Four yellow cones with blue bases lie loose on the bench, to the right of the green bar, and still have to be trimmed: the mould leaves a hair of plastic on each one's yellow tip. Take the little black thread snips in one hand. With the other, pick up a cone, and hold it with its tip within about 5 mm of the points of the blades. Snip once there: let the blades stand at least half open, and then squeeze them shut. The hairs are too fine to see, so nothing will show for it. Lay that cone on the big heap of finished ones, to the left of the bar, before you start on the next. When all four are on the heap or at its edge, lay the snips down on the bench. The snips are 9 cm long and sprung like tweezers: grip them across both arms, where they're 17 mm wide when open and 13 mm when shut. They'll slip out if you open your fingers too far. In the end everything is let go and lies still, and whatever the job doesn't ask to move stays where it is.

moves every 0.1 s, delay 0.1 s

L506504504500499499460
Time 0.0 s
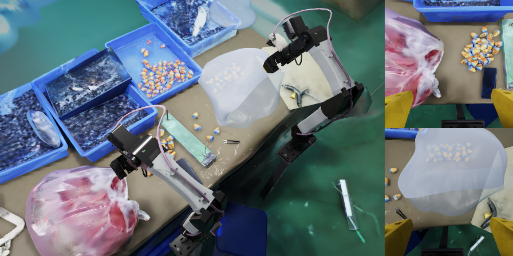C558 R582718472470589535574499567094 L445719356469589533575502566094

L512507508500498498460
L529517519499494495460
L541523525499489493473
L552528531499484492482
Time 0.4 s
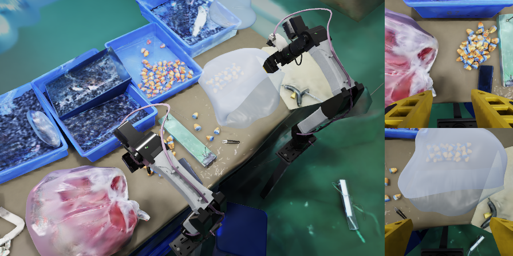C558 R582718472470589535574499567094 L452723361474591532577500564040

L554531533500478491500
L553533534499474491500
L552534536499471491500
L551536538498470492500
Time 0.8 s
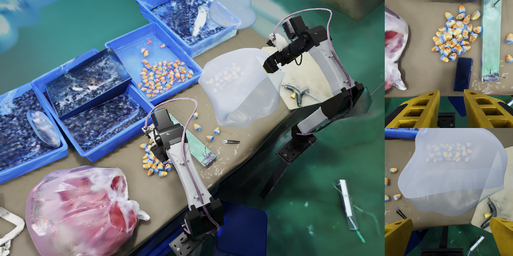C558 R582718472470589535574499567094 L473734373481595526571495570029

L552539539498470492500
L553539538497471492500
L553537538497471492500
L553537539497471493500
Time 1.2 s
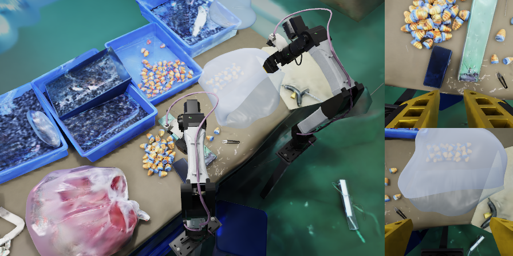C558 R582718472470589535574499567094 L493747386486598517556493583029

L555534542498472493500
L556533543499473493500
L557534541498474492500
L554536537497476492500
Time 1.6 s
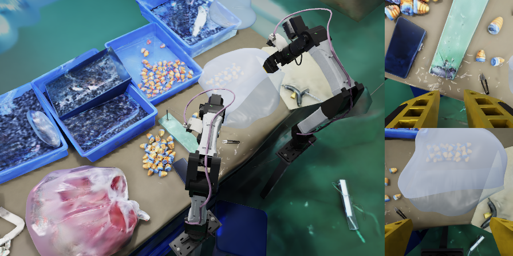C558 R582718472470589535574499567094 L512760399490599510537494593029

L550536533496477493500
L543533526495480494500
L538530522495482494500
L531525516495484495500
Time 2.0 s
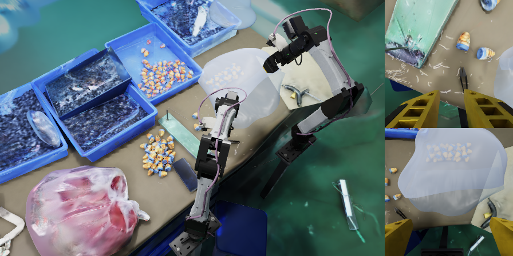C558 R582718472470589535574499567094 L528773411496600506519495598029

L527522513494486496500
L521518509494489498500
L517516505494491499500
L511513497493493500500
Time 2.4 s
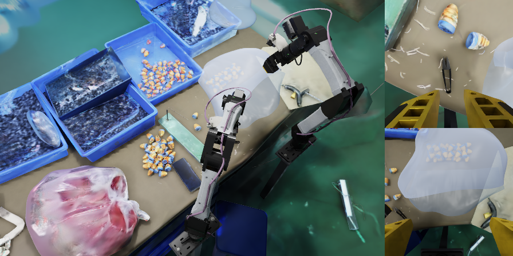C558 R582718472470589535574499567094 L537779419500600505508495600029

L508511494493494500500
L504508492493496501500
L502507491493497501500
L500506490493498502500
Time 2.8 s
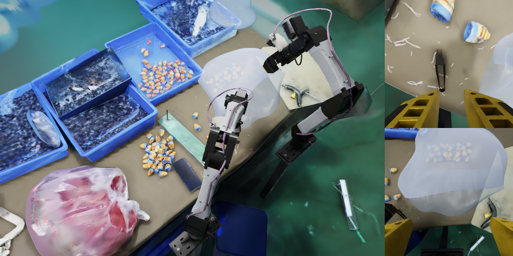C558 R582718472470589535574499567094 L540782421502600505504495600029

L499505489494498502500
L498505489494498502500
L498505489494498502500
L498505489494499502500
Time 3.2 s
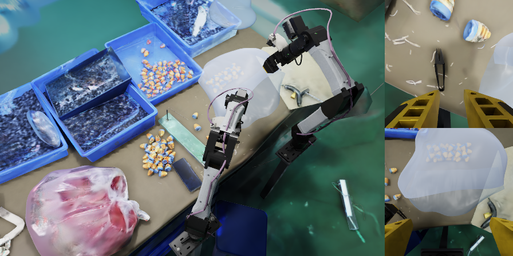C558 R582718472470589535574499567094 L541782421502600504503496600029

L498505490494499502500
L499504493496500502500
L499501496
L499499498
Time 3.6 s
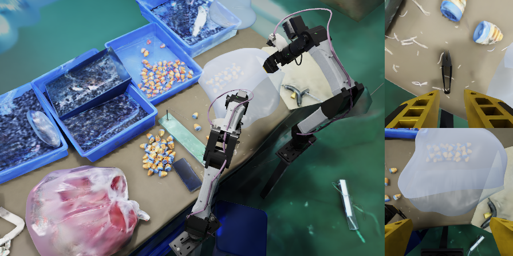C558 R582718472470589535574499567094 L540783418501600499502501600029

hold
L500498501
L499498501
L500498501
L500498501
L500499501
L500498501
L500498501
L500499501
L500501501
L500504501
L500512500500501500500
L501520499500502500500
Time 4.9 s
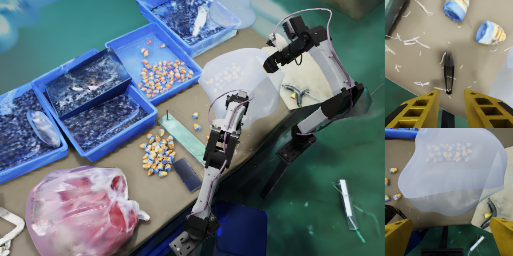C558 R582718472470589535574499567094 L540783418500600499502501600029

L501527498
L501529498500503500500
L501526500501503499500
L501524502
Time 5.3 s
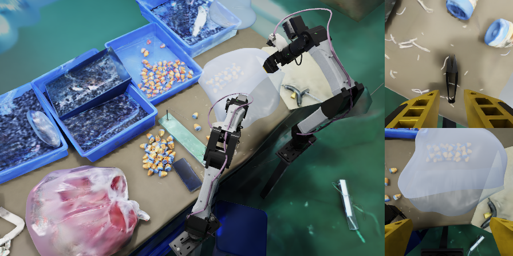C558 R582718472470589535574499567094 L540789417500600498503502600029

L501520502
L501517503
L500516501
L500515499
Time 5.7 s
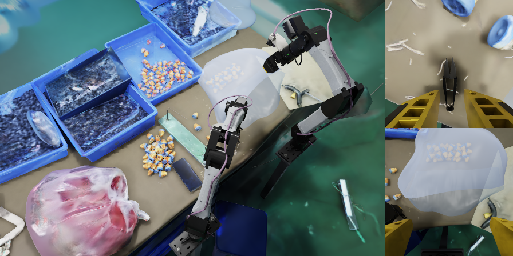C558 R582718472470589535574499567094 L541792417501600500503500600029

L499515497
L499514497
L499514496
L499513497
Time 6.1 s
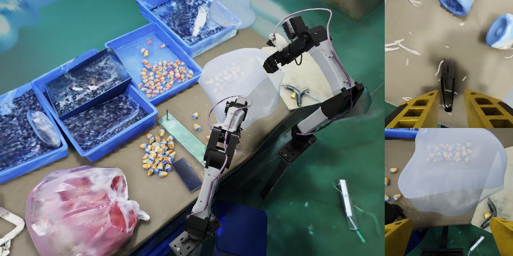C558 R582718472470589535574499567094 L541792418501600501503499600029

L499513497
L499511497
L499507498
L500502499
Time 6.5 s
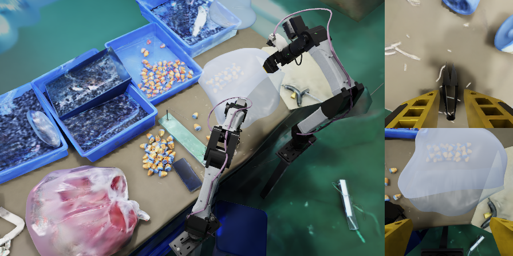C558 R582718472470589535574499567094 L541795417500600499504501600029

hold
hold
R500500500500500500460 L500501500500500500483
R500500500500500500460 L500500500500500500483
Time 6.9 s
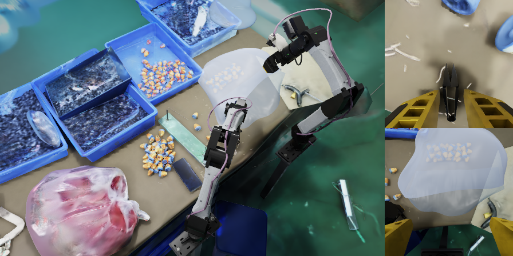C558 R582718472470589535574499567085 L541795417500600499505501600025

R500500500500500500465 L500500499500500500491
R500500500500500500485
R500500500500500500492 L496496498502504500500
L493491498504508500500
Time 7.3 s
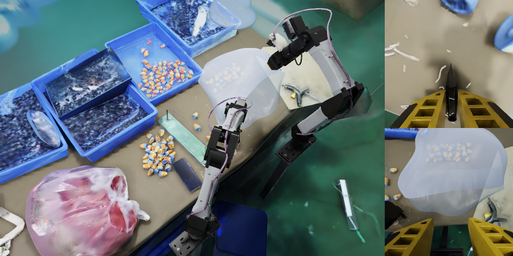C558 R582718472470589535574499567042 L541795417500600499505501600013

L486477494509521502500
L480462491513532504500
L474446491518543507500
L472430500525550508500
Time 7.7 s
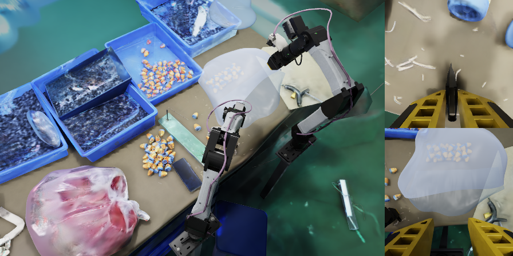C558 R582718472470589535574499567042 L537794411499600502526498596013

R495504496500502500500 L471422507530554510500
R489508492499504500500 L470422507531555513500
R476519482498510500500 L466430503530555518500
R467524475499517500500 L462436500529555522500
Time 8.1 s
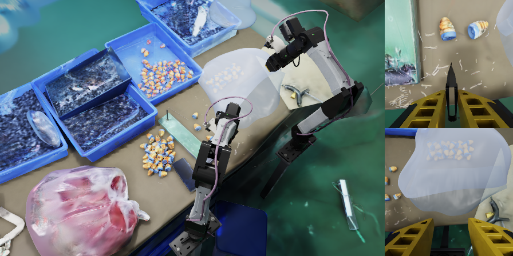C558 R579721471471590533574499567042 L529775407499597524570483569013

R459530469500524501500 L455445496529554526500
R456532470501530501500 L451450495530553528500
R455533472503535502500 L448459493530551532500
R453535475503538503500 L449464493531550534500
